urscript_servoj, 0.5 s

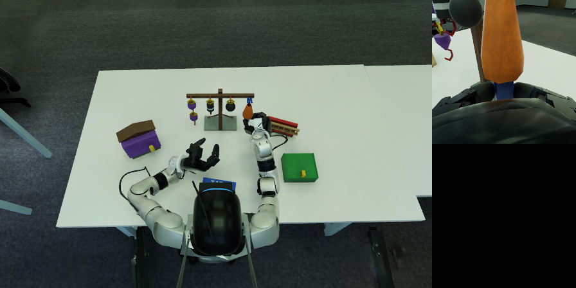R joints -53 -21 4 12 27 72 -37, 451 -123 133, 65 72 -24, 74 -68 -3, 18, tips -28 74 127, -28 99 122, -56 44 53. L joints -51 51 -78 0 80 52 71, 309 23 196, 81 -55 18, -58 -78 25, 49, tips 27 54 123, 31 115 125, 53 41 49. Camera -126 -10 995, 48 1 -88, 0 -100 -2
servoj([-0.9326, -0.3705, 0.0721, 0.2137, 0.4746, 1.2533, -0.6495]) # right
rq_move(207) # right
set_thumb([-0.028, 0.074, 0.127]) # right
set_index([-0.028, 0.099, 0.122]) # right
set_middle([-0.056, 0.044, 0.053]) # right
servoj([-0.8949, 0.8839, -1.3579, -0.0057, 1.4049, 0.9154, 1.2425]) # left
rq_move(124) # left
set_thumb([0.027, 0.054, 0.123]) # left
set_index([0.031, 0.115, 0.125]) # left
set_middle([0.053, 0.041, 0.049]) # left

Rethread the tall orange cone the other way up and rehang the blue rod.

servoj([-0.9340, -0.3690, 0.1012, 0.2864, 0.4555, 1.1764, -0.6235]) # right
rq_move(254) # right
set_index([-0.028, 0.100, 0.122]) # right
rq_move(131) # left
set_thumb([0.027, 0.055, 0.123]) # left
set_index([0.031, 0.114, 0.125]) # left
